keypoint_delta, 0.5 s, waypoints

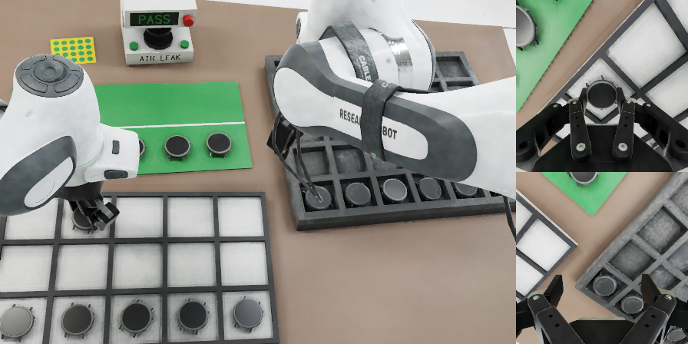R 172 720 502, 0 100 0, 66 0 75, 87. L -153 828 399, 0 100 1, 76 0 -65, 45. Camera 858, 13 85 51, 99 -15 0

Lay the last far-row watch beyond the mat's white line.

R500500500497500497503500504 L499469501469501526531501474
